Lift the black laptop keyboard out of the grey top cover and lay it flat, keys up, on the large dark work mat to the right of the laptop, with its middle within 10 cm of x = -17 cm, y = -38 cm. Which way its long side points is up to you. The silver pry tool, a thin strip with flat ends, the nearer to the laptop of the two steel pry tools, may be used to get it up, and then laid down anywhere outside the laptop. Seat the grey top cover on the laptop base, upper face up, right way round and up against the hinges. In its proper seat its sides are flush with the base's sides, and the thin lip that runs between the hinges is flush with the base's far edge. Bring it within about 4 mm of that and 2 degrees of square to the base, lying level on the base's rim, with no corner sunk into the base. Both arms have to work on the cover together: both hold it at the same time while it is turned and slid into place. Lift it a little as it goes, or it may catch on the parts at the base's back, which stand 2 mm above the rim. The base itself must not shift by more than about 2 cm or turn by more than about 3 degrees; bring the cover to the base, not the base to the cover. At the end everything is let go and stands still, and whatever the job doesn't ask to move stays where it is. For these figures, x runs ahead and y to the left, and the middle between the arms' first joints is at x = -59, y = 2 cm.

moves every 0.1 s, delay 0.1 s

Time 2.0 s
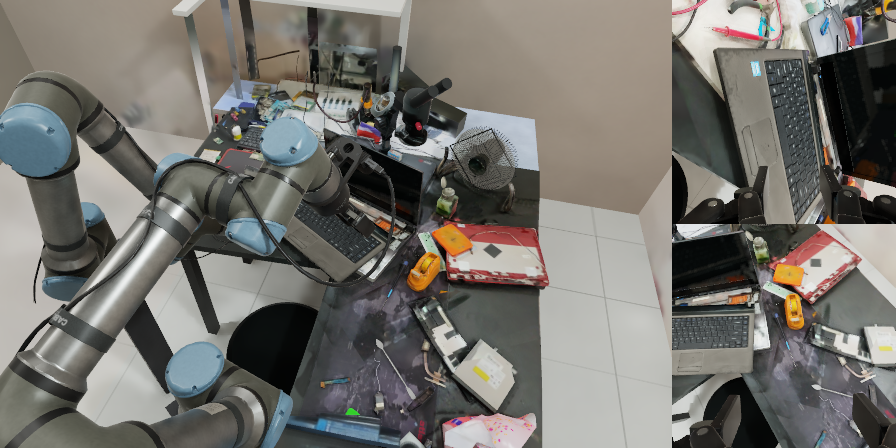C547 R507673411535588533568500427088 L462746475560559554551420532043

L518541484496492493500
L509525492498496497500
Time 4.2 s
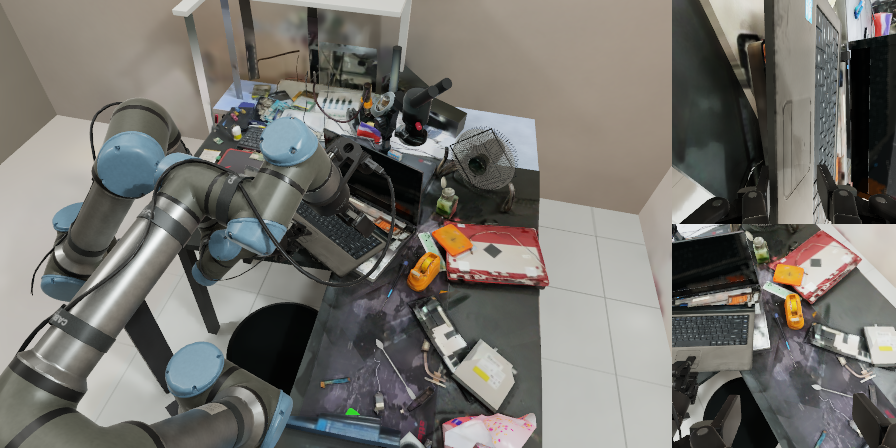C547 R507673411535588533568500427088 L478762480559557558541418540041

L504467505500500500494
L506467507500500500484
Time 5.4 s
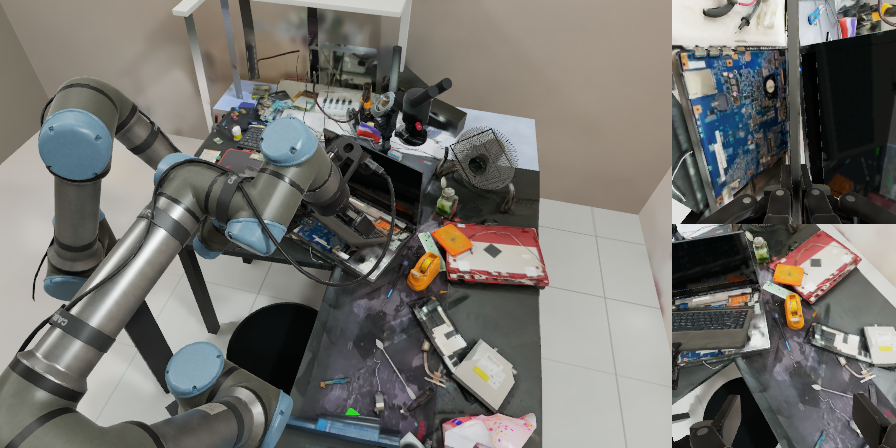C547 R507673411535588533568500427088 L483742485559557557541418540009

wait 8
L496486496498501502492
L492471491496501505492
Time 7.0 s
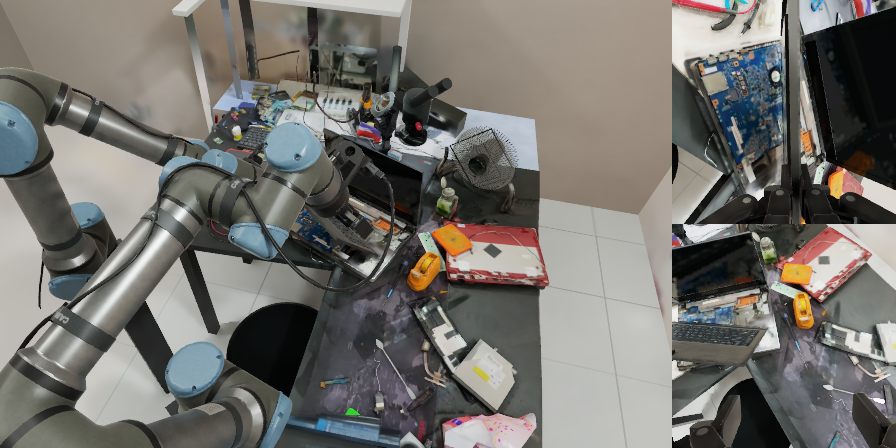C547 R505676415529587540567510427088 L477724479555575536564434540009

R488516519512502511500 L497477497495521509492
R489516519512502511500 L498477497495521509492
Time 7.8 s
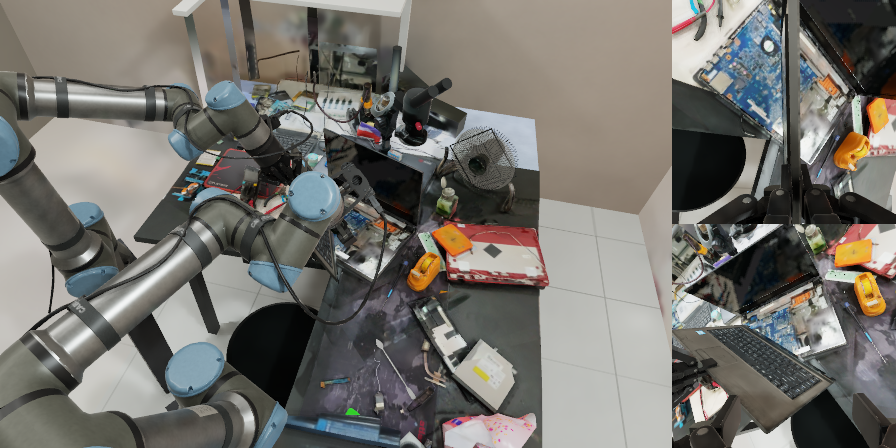C547 R497686427510578562558546433088 L474711478546589504589454505009

R489515518511502511500 L498483501500523508492
R488516518511501511500 L499485501501522507492
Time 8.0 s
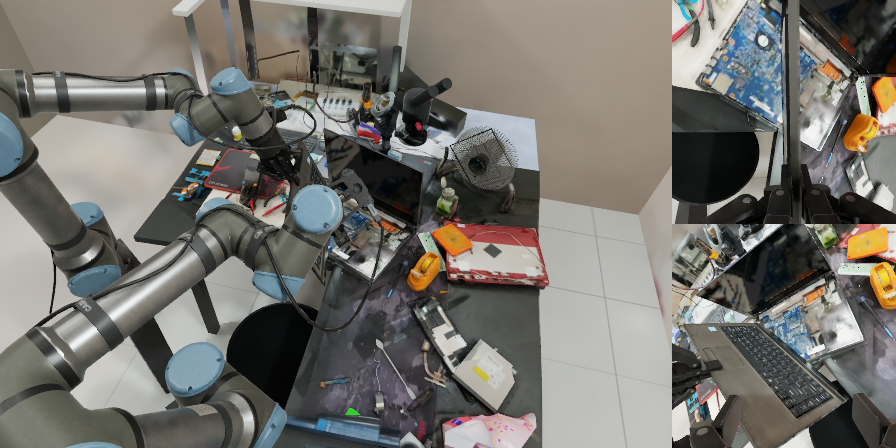C547 R494690432505573568553556436088 L474707478540592496591460488009

R489516518512502511500 L500487501501522506492
R489516518512502510500 L500487502502523506492
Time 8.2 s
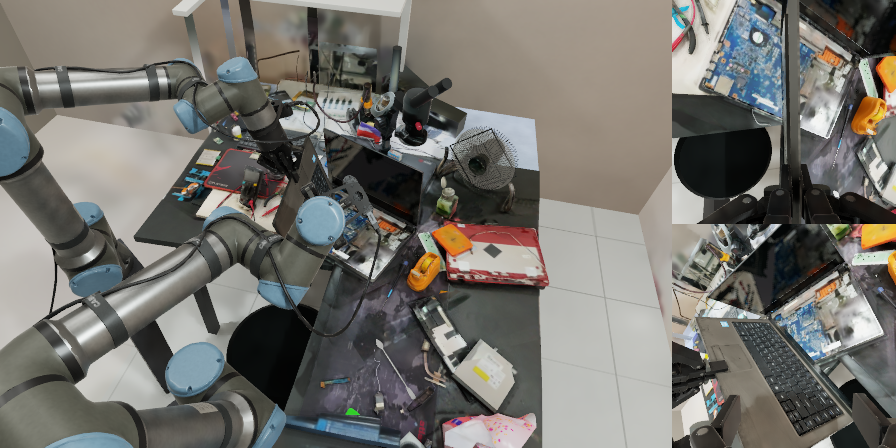C547 R493692434502569572550562439088 L473705478536593492590463479009

R489515518511502510500 L500489502502523506492
R489515518511501510500 L500489503503523506492
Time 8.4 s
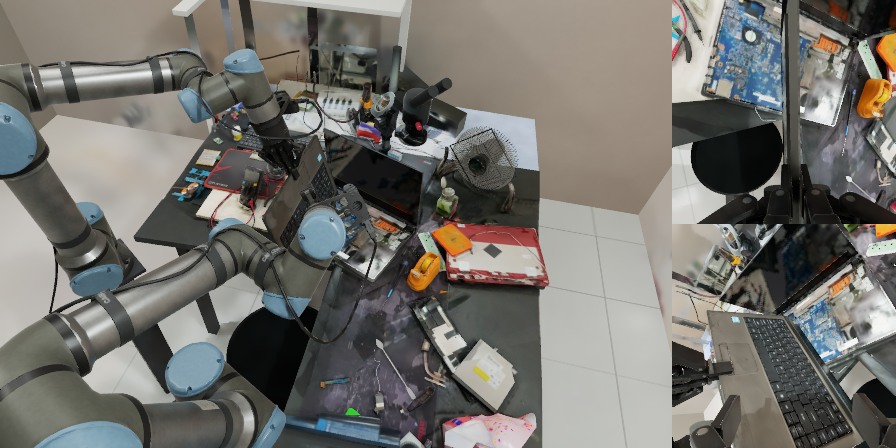C547 R491694438499563577545570444088 L473703478531594488588467465009

R488515518511501511500 L500490503503523505492
R488515518512501511500 L500489503503523505492
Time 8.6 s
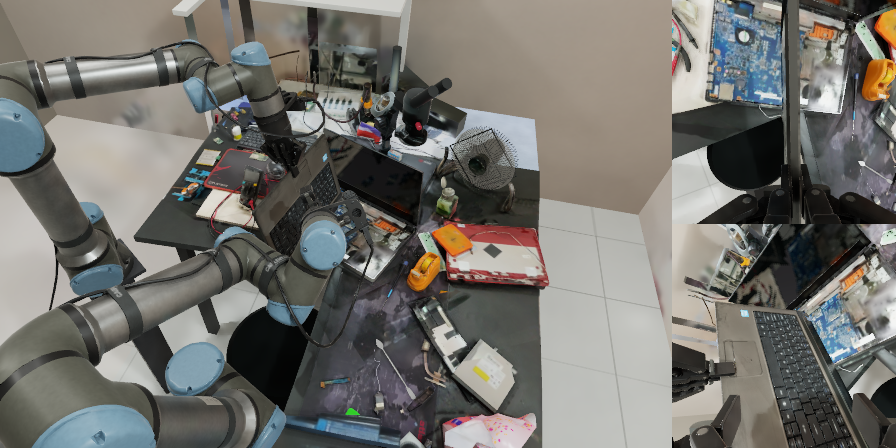C547 R489697441496557582540576449088 L473701479526596486583471453009

R488515518511501511500 L500490503503524504492
R488516518511501510500 L501491503503524504492
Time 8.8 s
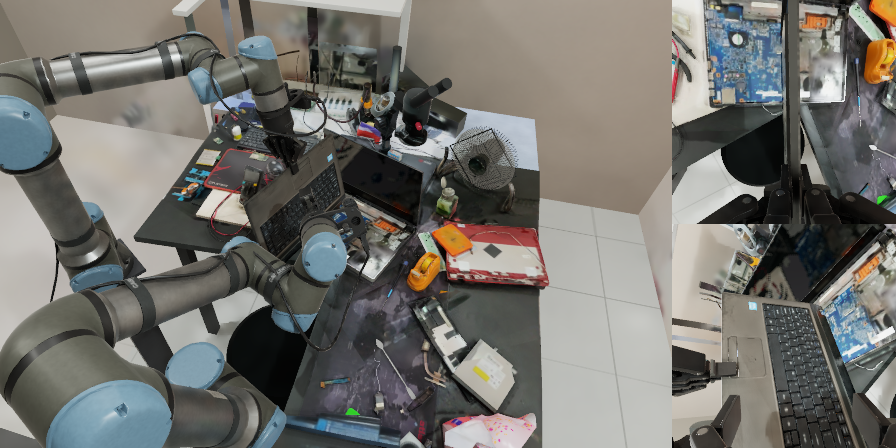C547 R486700445492549587532584456088 L473698480519597484574475437009

R489515518511502510500 L501493504503524503492
R489515518511502510500 L502493504503523503492
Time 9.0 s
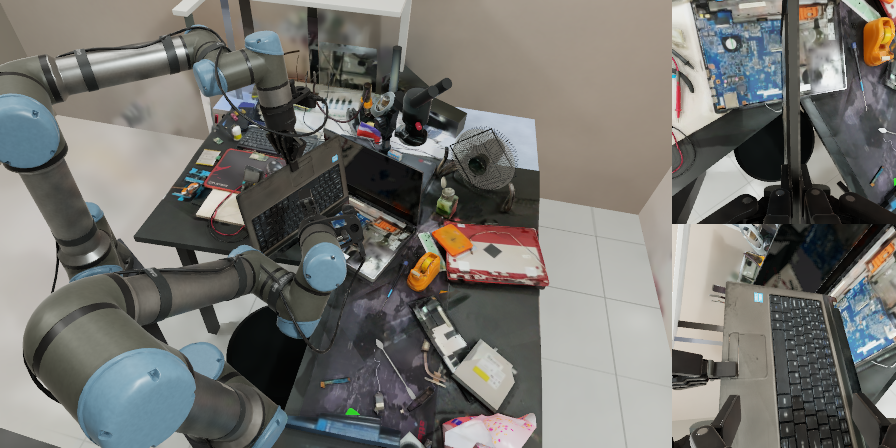C547 R484703448490542590527588462088 L473697480515597483564477426009

R488515518511501511500 L502493505503523502492
R488516518511501511500 L502493504503524502492
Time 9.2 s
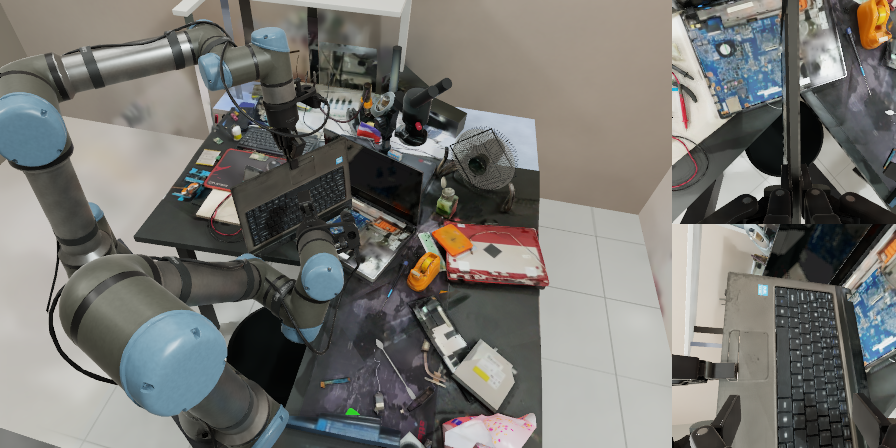C547 R482705452489535593521592468088 L473696481511598483553480418009

R488516517511501511500 L502494504503524501492
R489515518511502510500 L502495504503524501492
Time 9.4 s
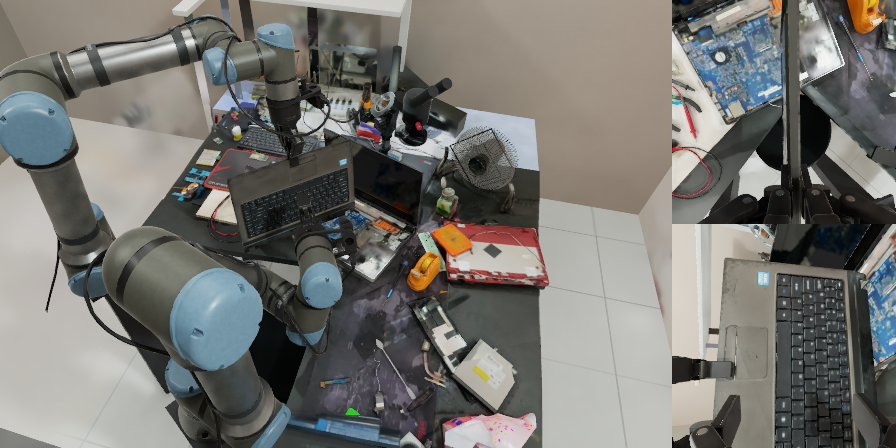C547 R481707454487529595516595473088 L473695482508598483543481412009

R489515518511501510500 L502494505503524501492
R489516518511501510500 L502494505503524502492
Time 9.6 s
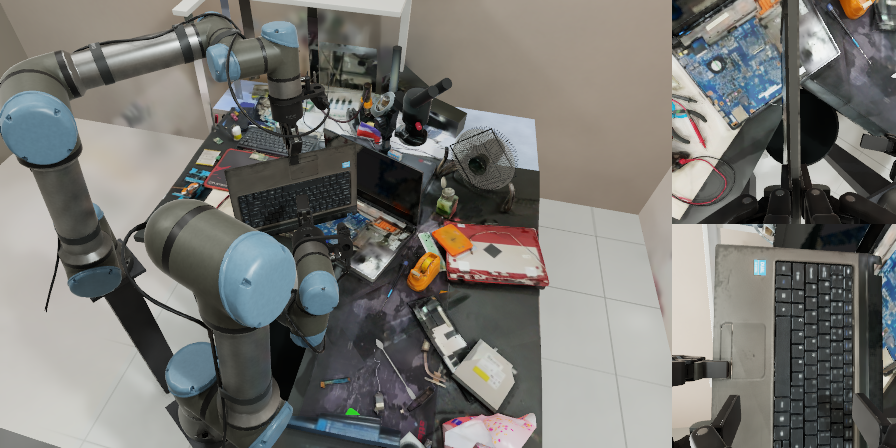C547 R478710458487519597508598482088 L473693483505599484526484405009

R493511511507501507500 L502496503502515501492
R497504505503501503500 L502499501501506500492
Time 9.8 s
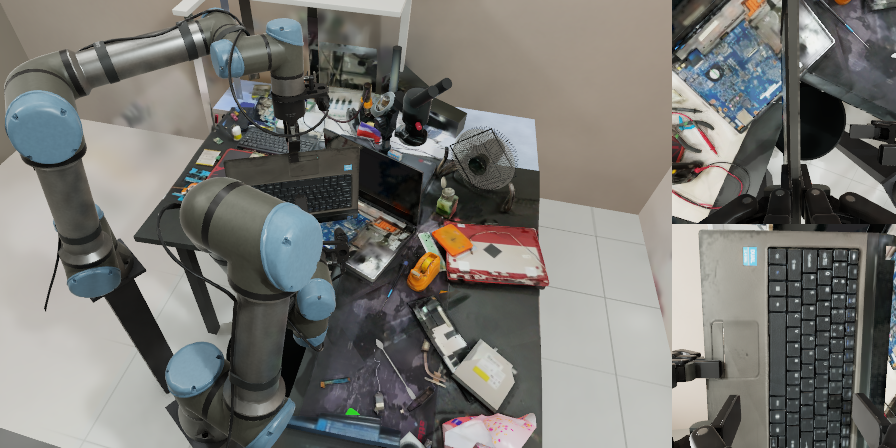C547 R476713461486513598502599488088 L473692484502599486514486402009

hold
hold
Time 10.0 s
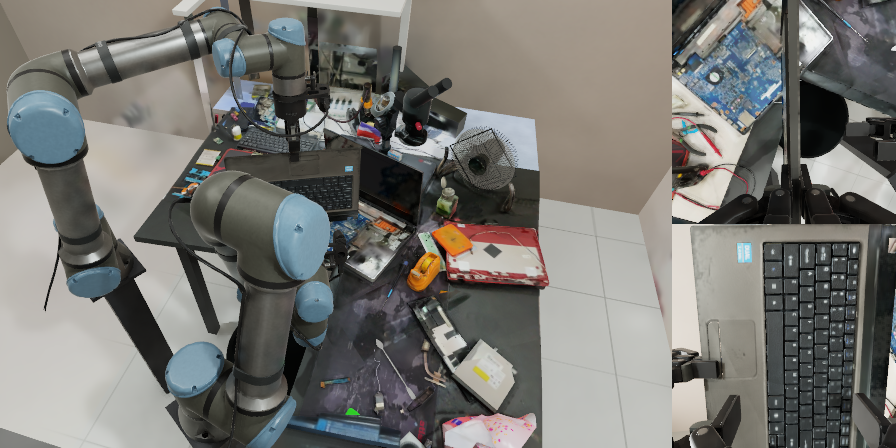C547 R476713461487512598502599488088 L474693484502599486514486402009

hold
hold
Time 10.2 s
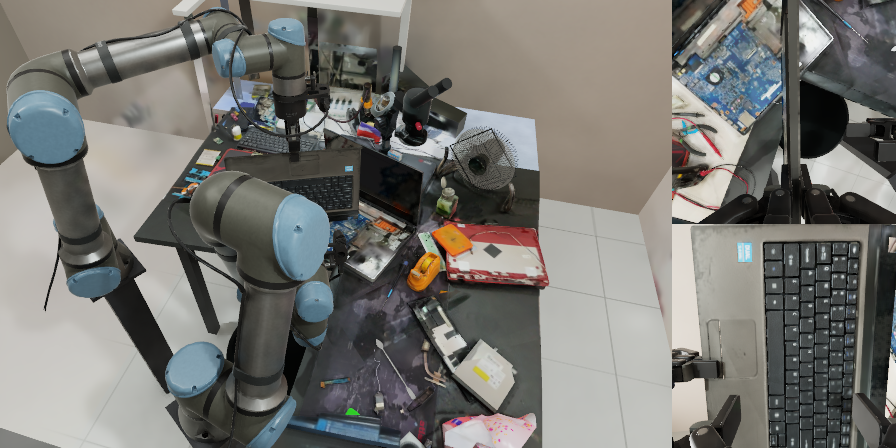C547 R476713461487512598502599488088 L474693484502599486514486402009

R498502513 L500500498501501500492
R496505527501500500500 L500499496502501501492
R494506537502499501500 L500499496503500501492
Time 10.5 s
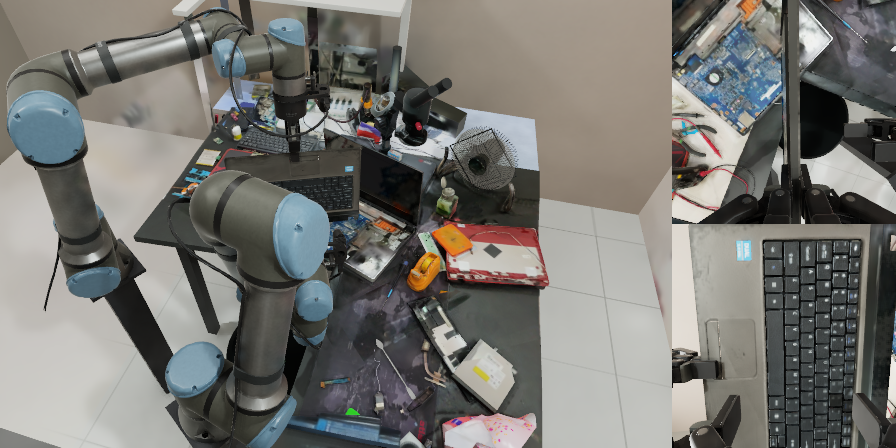C547 R476713463487512598502599488088 L474693483502599486513486402009

R494506537 L501499496503500501492
R495505533502500501500 L501500497
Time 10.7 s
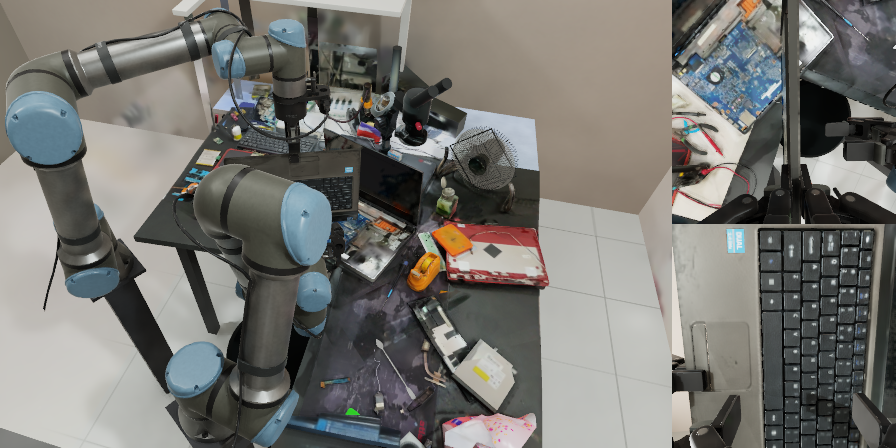C547 R475715472486511598501599489088 L474692482501599489513489402009

R496505530 L501500497502500500492
R497504521 L501500498
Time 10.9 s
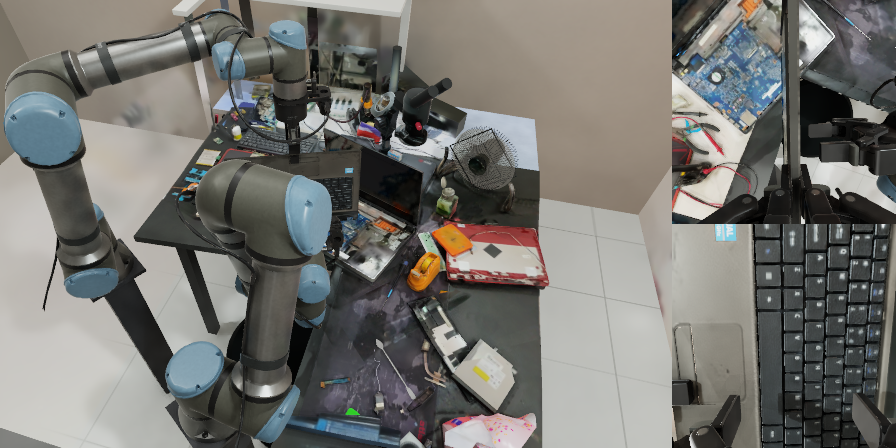C547 R474715476486510599501600490088 L474692482501599490513490401009

R498503515501500500500 L501500498502500500492
R499502504506500501500 L501500492506500501492
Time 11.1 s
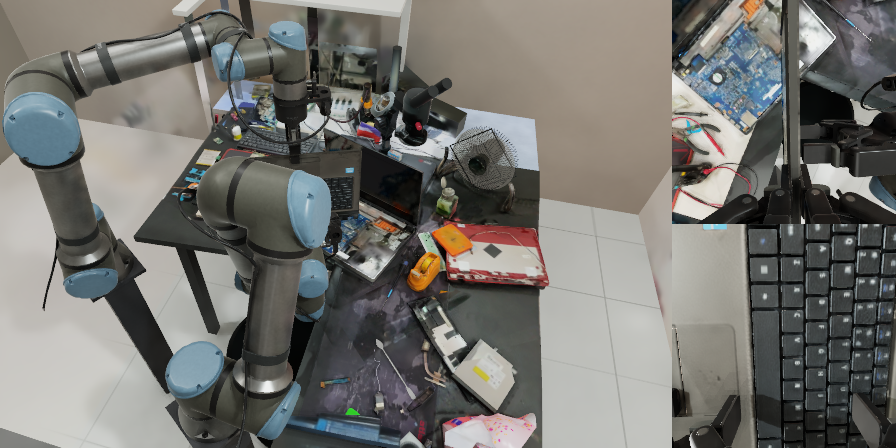C547 R473716480486509599501600491088 L474692481501600491513490401009

R501500497511500501500 L502500485511500502492
R501500491513500502500 L503501480514500502492
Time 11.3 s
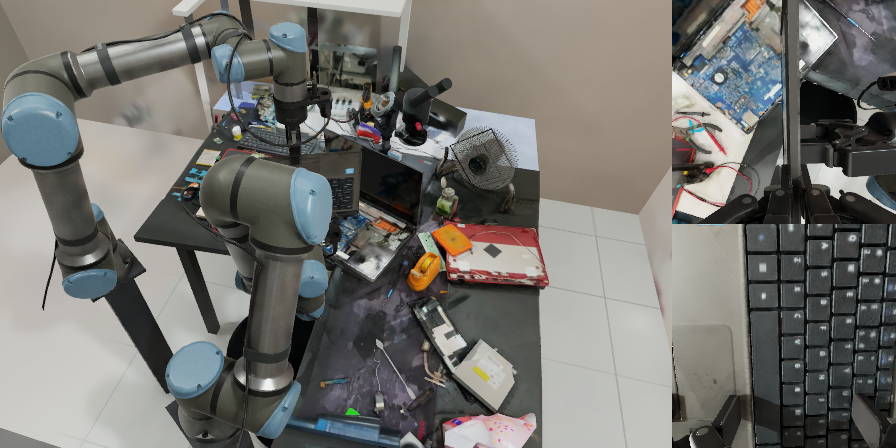C547 R473716480486503599500600497088 L474692479500600497513497401009

R502500491513500502500 L503501480514500502492
R501501494508500501500 L502502488508500501492
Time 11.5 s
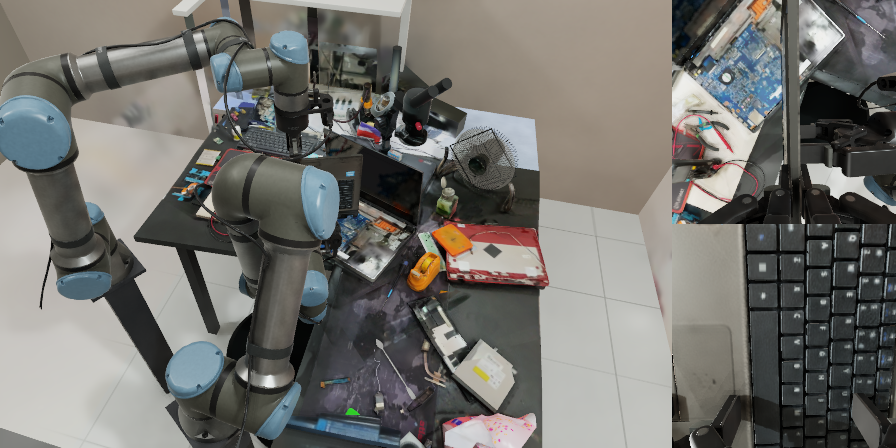C547 R473716479486497599500600503088 L475692476499600504513504401009

R501501498504500500500 L501502495503500501492
hold
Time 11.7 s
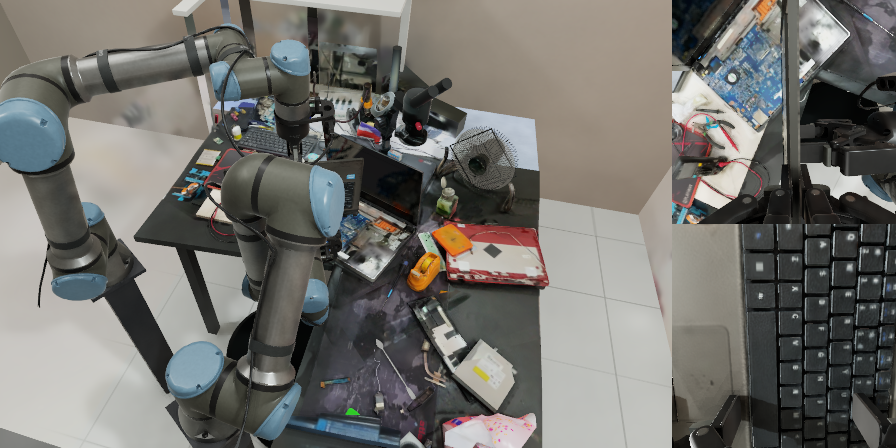C547 R473716478486491599499600508088 L475692474499600509513509401009

hold
R500501503492500499500 L499500510494500499492
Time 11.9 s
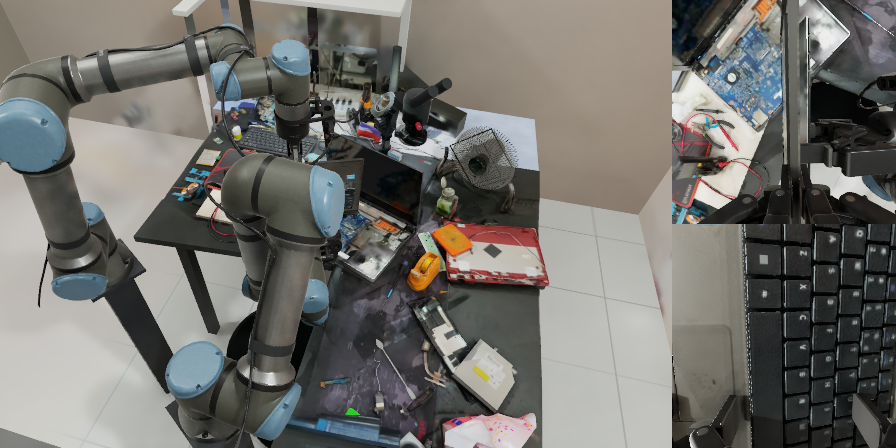C547 R473716478486491599499600509088 L475692474499600508513509401009

R500502506485500498500 L498499519487500498492
R499501507480500497500 L496500527483500497492
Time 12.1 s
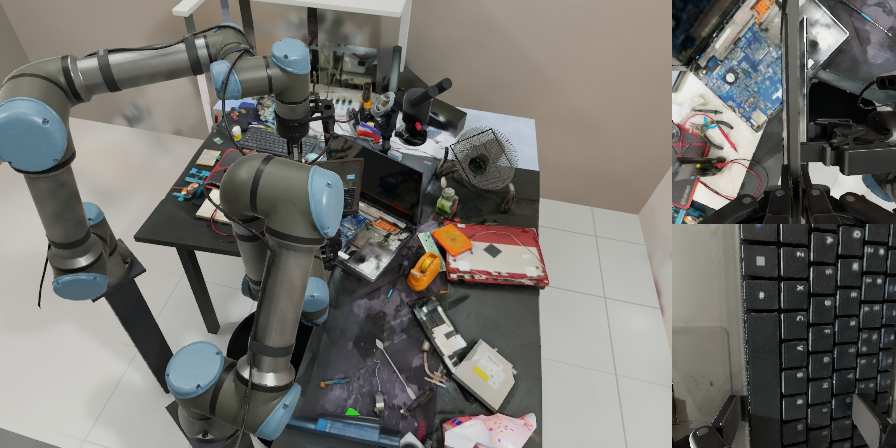C547 R474717478486497599500600503088 L475692475499600504513504401009

R498502507480500497500 L496500526482500498492
R498502507480500497500 L496501527483500498492
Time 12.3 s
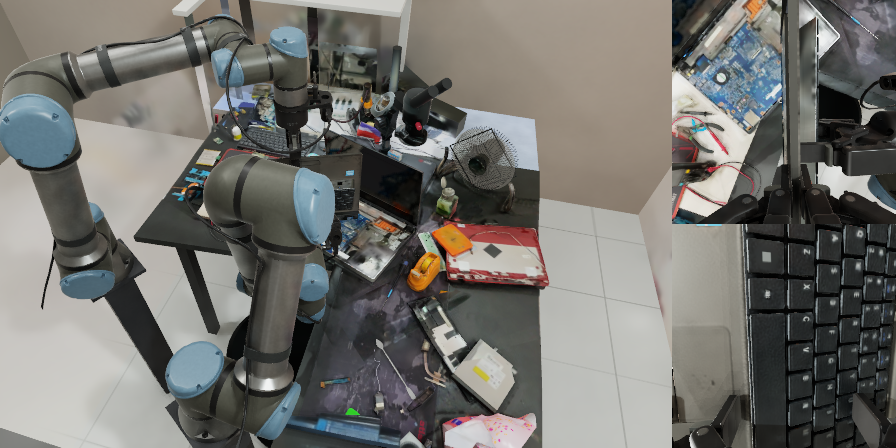C547 R473717480486513598502599487088 L474693481501600491513491401009

R499503507480500497500 L497503527482500498492
R499503507480500497500 L497506527482500497492
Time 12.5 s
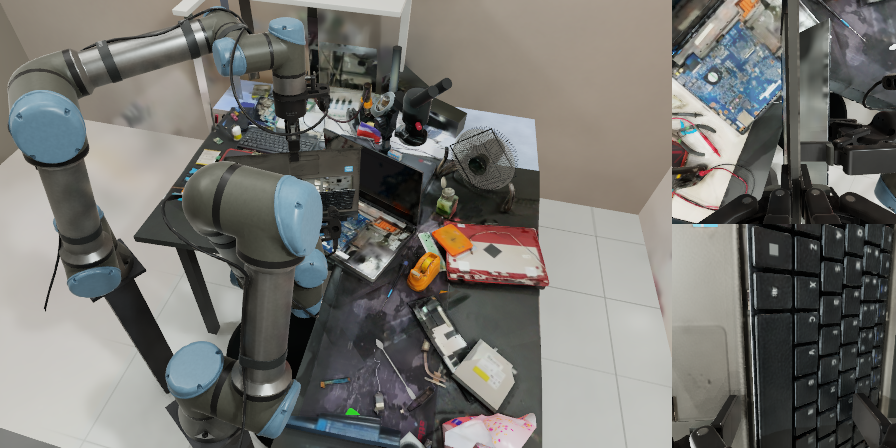C547 R473718481487526596504597474088 L473693486502598480513479403009

R499503506480500497500 L497507527482500497492
R499499502483500498489 L498505517489500499492
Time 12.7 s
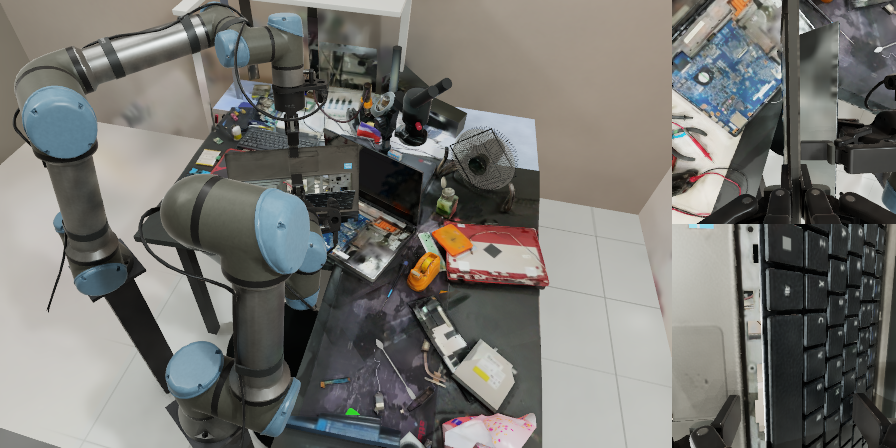C547 R473719482487539591505592462088 L472694491504595468512468406009

R501495497486500498489 L500502507495500500492
R501493493486500498480
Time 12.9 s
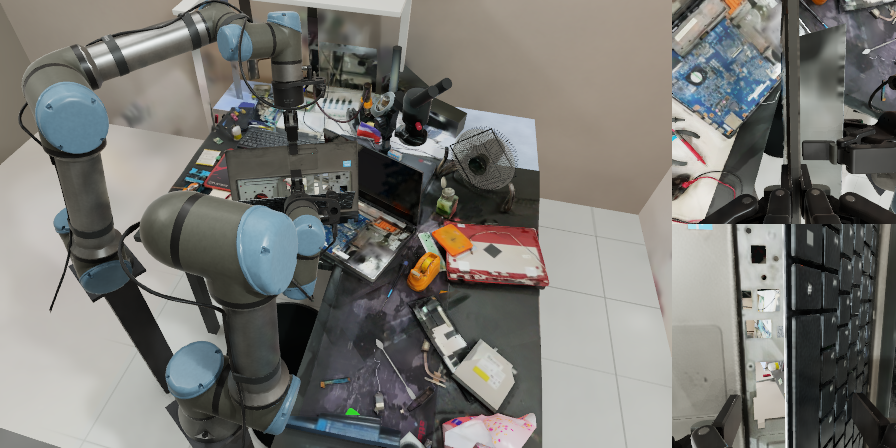C547 R473719482487548587506588453077 L472695493504593465512464407009

R501493493485499497490
R501494493484499497480
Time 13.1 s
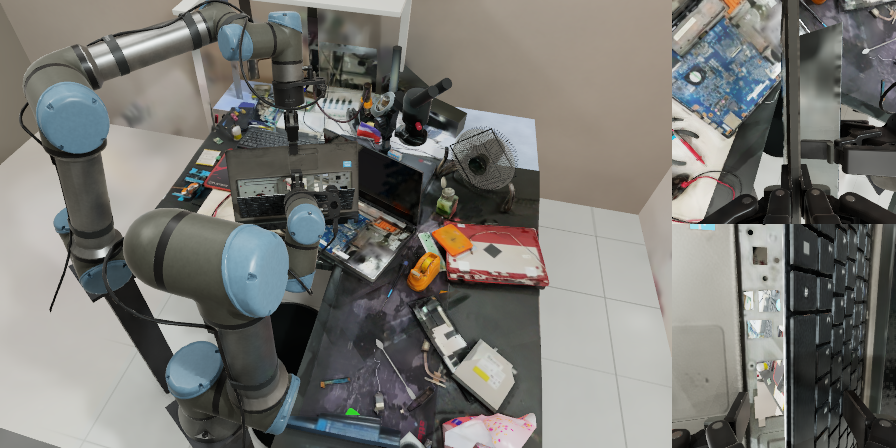C547 R473718481488556582507583444067 L472695493504593464512464408009

R502495494484500497489
R501495493483500497479
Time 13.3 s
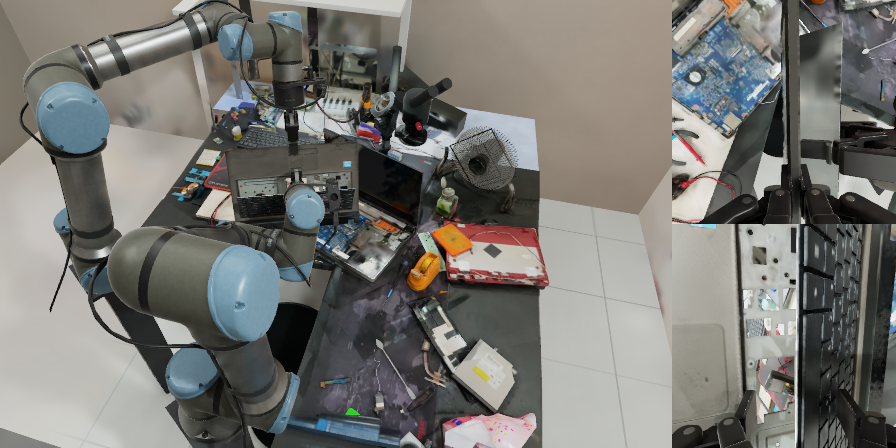C547 R473717480488562577509578438061 L472695493504593464512464408009

R501496493482500498489
R501496493481500498478
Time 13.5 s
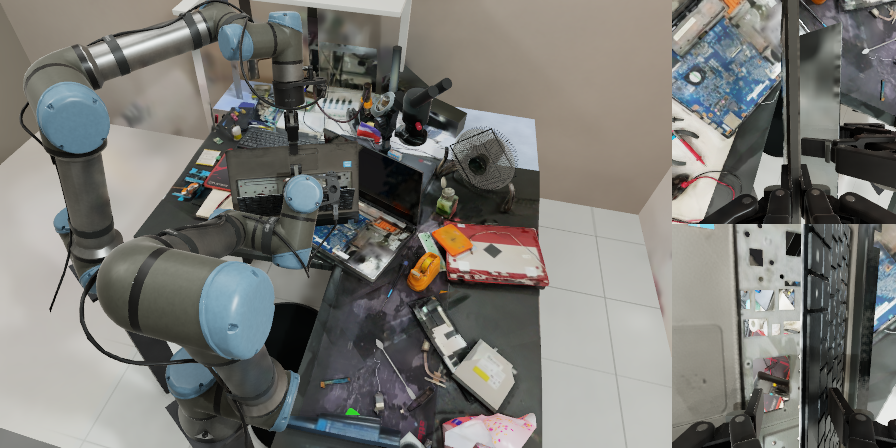C547 R473717478490571570510571430050 L472695493504593464512464408009

R502496493481500497488
R501497493481500496479
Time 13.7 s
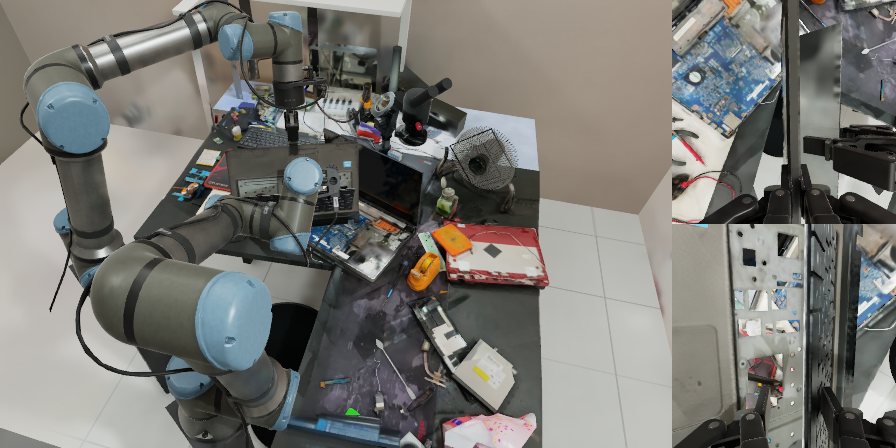C547 R474716477491579561511561422038 L472695493504593464512464408009

R501498492481500497489
R501498493481500497479
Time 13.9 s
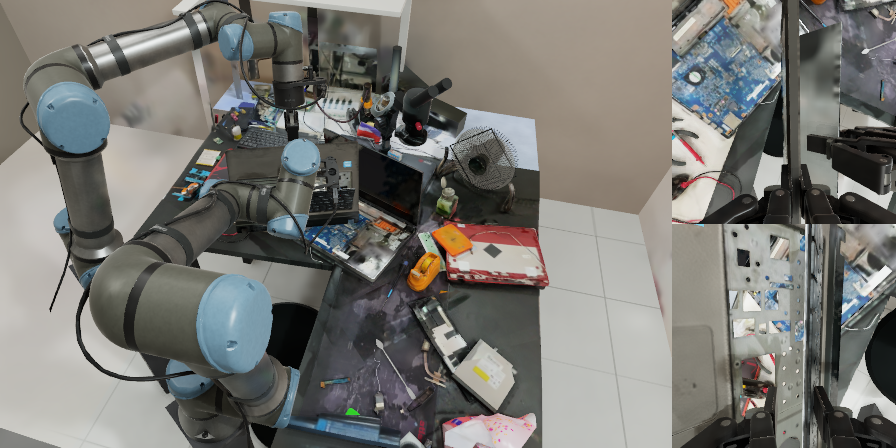C547 R474716475493588548512548413023 L472695493504593464512464408009

R502498493480500497489
R501499495488500498480
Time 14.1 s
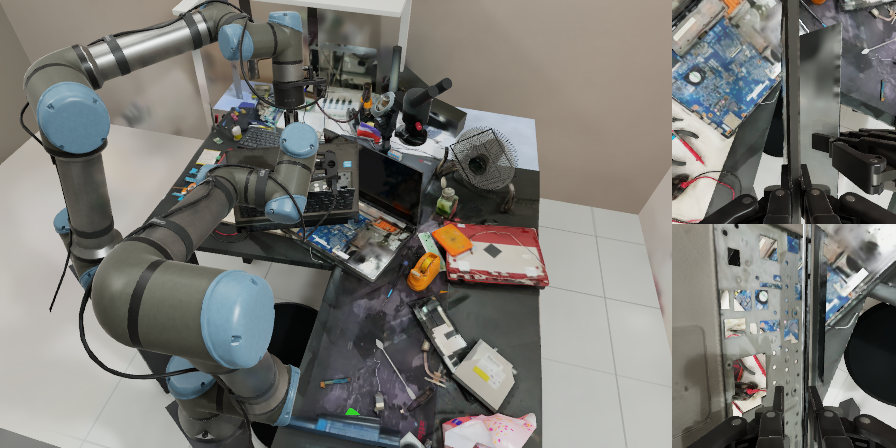C547 R474716474494592539513540409016 L472695493504593464512464408009

R501500496495500499489
R500501498500500500489
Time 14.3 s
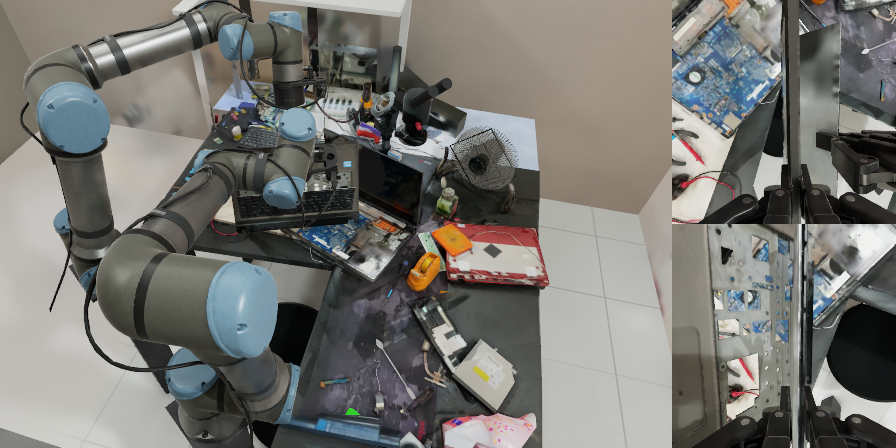C547 R474715473495595532513533406006 L472695493504593464512464408009

R500500499500500500495
R500500499500500500495
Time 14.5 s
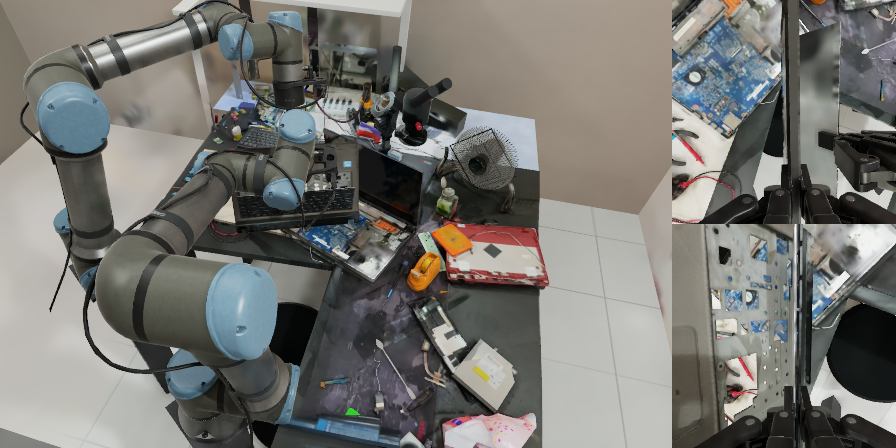C547 R474715472495595532513533406006 L472695493504593464512464408009

R500500500500500500495
hold
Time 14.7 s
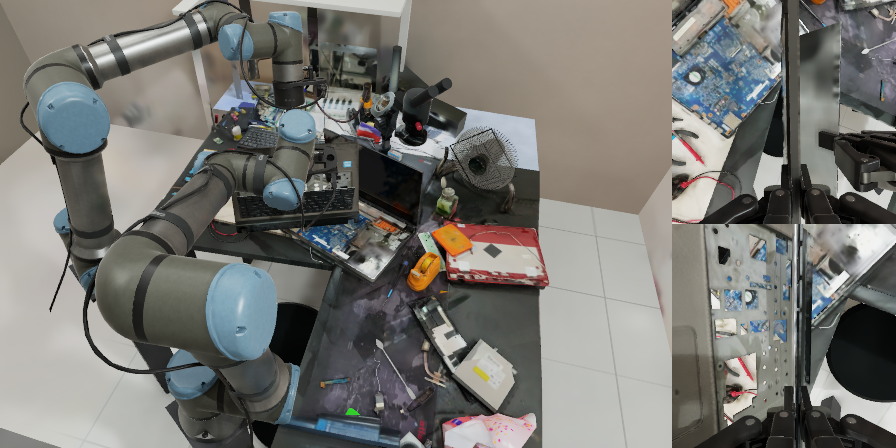C547 R474715472495595532513533406006 L472695493504593464512464408009

hold
R502497490
R504494481499501501495
R510495471496504502495
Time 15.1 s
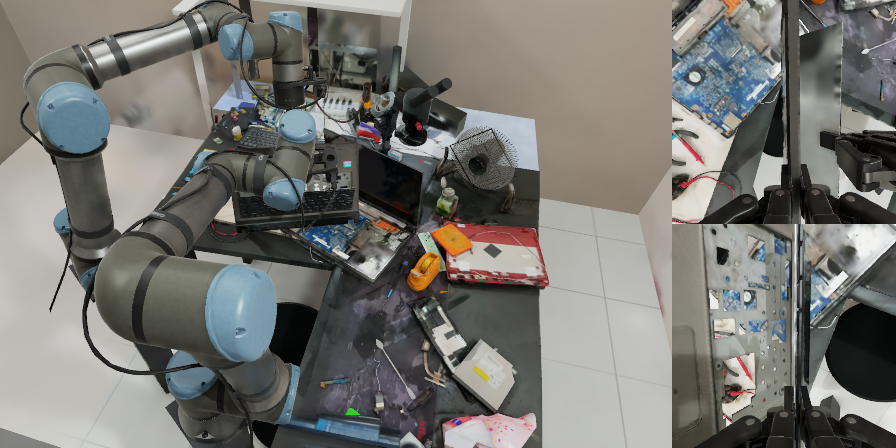C547 R475715469495595532513532406006 L472695493504593464512464408009

R514499469493507503495
R522504465488511505495
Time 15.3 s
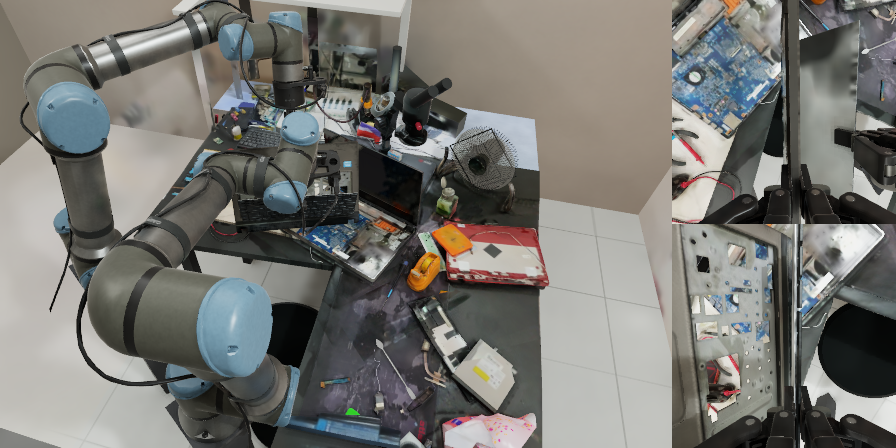C547 R477715464494596528509528404006 L472695493504593464512464408009

R527506463485514506495
R532510461483516507495
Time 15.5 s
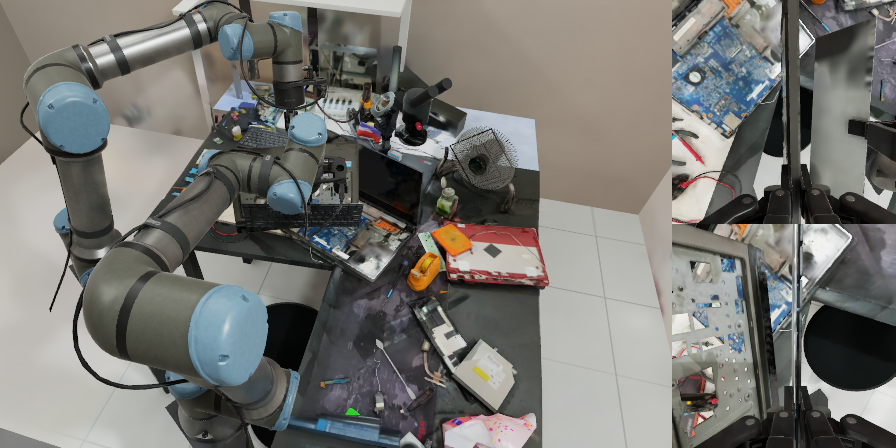C547 R480715459493597522503522403006 L472695493504593464512464408009

R532512461482517508495
R533513460481518508495
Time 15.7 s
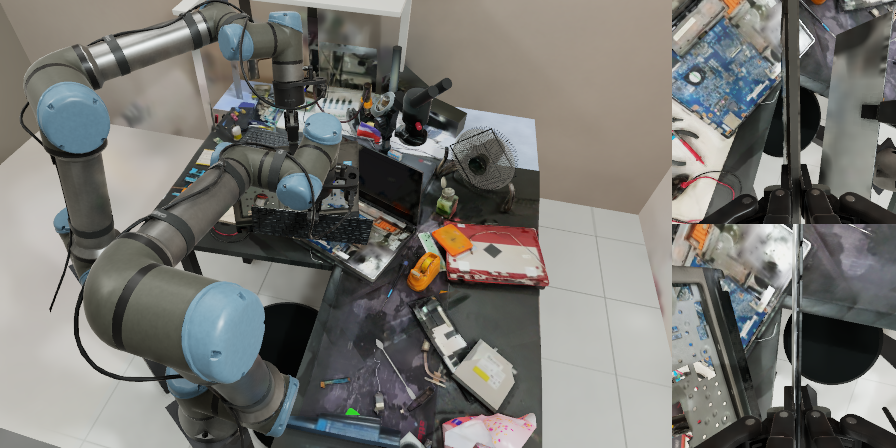C547 R488718450490599509489508401006 L472695493504593464512464408009

R533512460481518508495
R532515461481518508495
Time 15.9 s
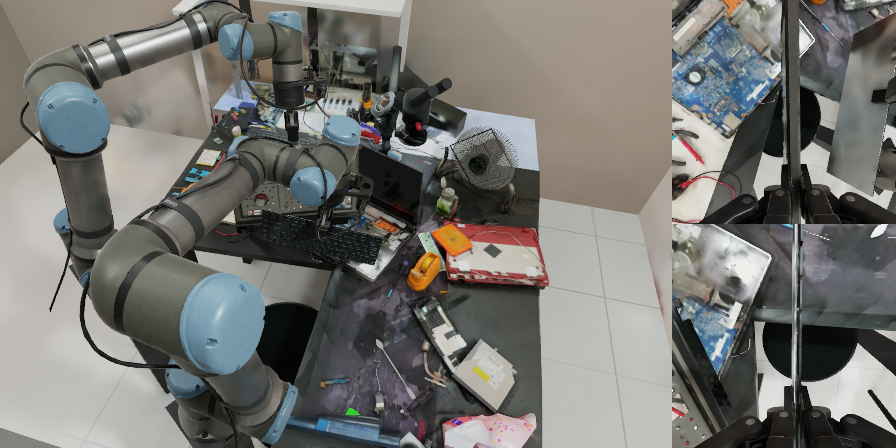C547 R492719444486599501480498402006 L472695493504593464512464408009

R531518463481517508495
R528525465481517508495
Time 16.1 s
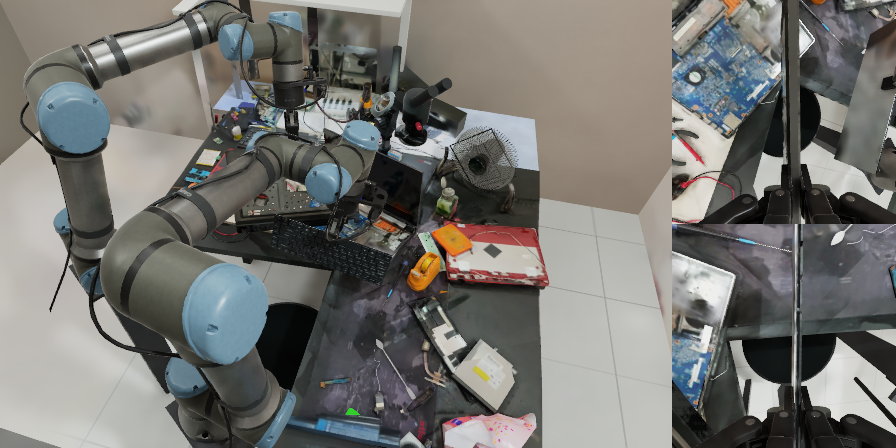C547 R498722437481598491470485406006 L472695493504593464512464408009

R527529466481517507495
R526534468481518508495 L500501493502489501492
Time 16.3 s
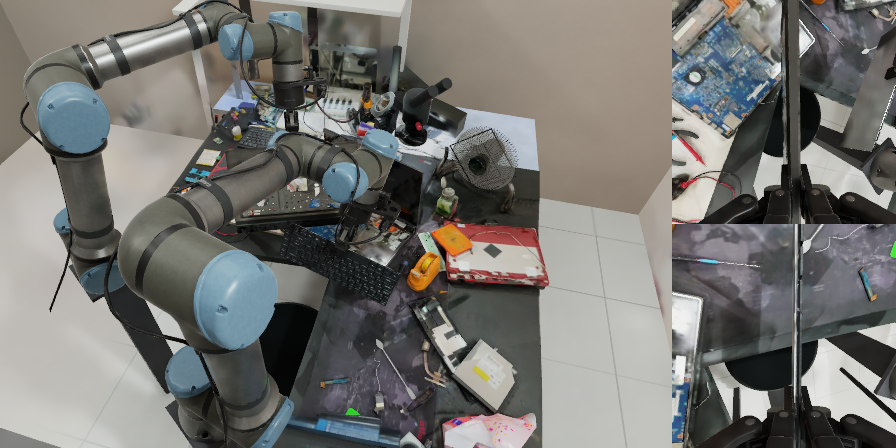C547 R503727431474595482461473412006 L472695493504593464512464408009

R525536469481518508495 L501501485504479502492
R525538469481518508495 L501502478506472503492
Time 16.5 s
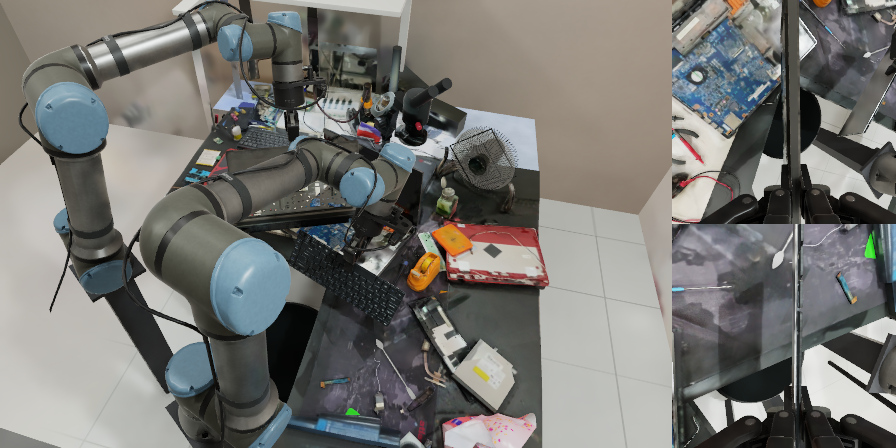C547 R507733425467591474453460421006 L473695492506594466519465408009

R524538469481517507495 L502502477506473502492
R523536472482516507495 L501503478505473502492
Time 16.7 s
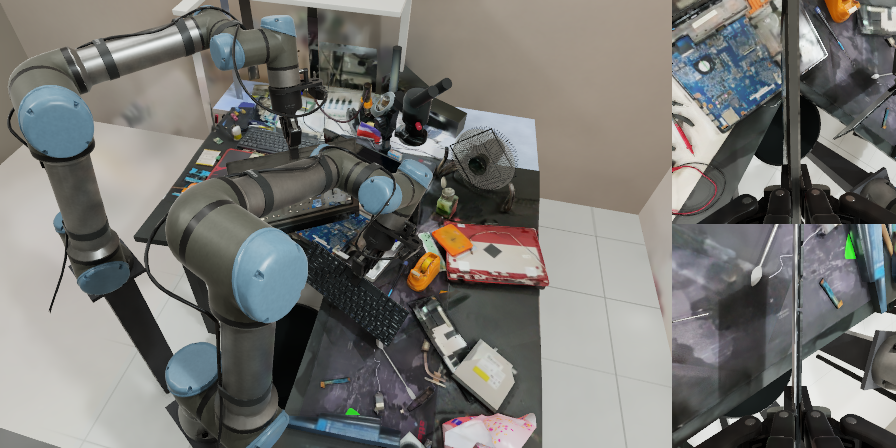C547 R513742418457584466446446435006 L473695487511596473540470413009

R520535475484515507495 L501502478505473502492
R516531481487512506495 L501503481503473502492
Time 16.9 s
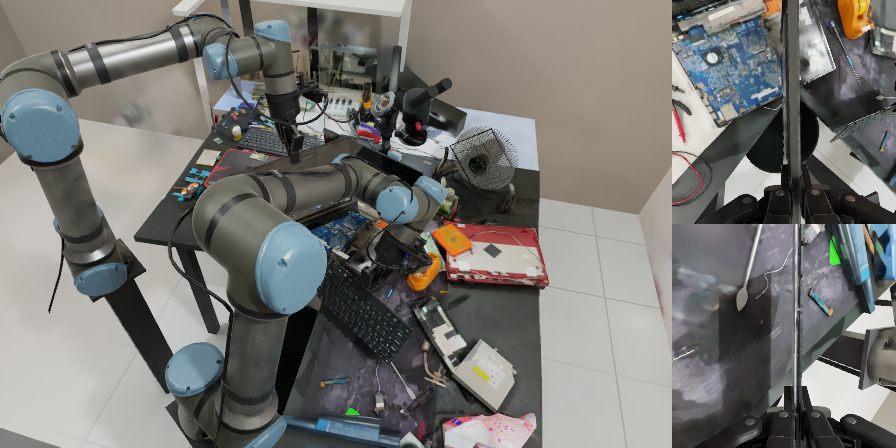C547 R517748413450578462443437447006 L473696483515596478554473420009

R512529485490508504495 L502505483502473500492
R506524493495504502495 L502507487500473498492
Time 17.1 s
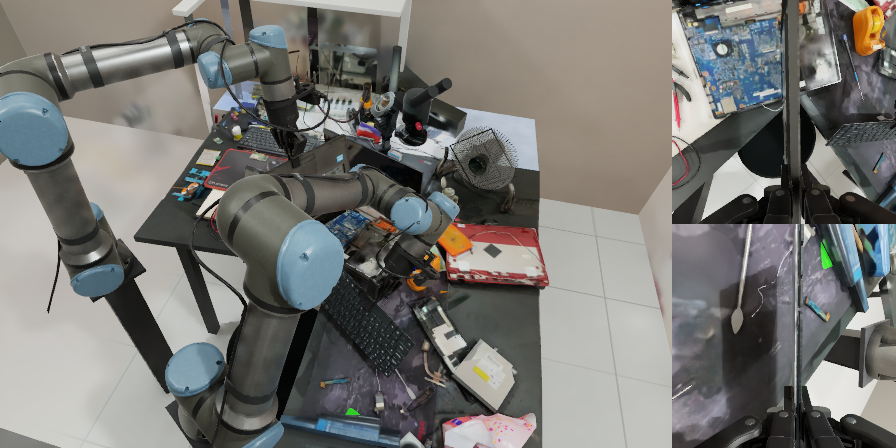C547 R518752411446574460442433453006 L474696481517597481564475428009

R504522497497502502495 L502508489499472496492
R501513500 L501510492497473495492
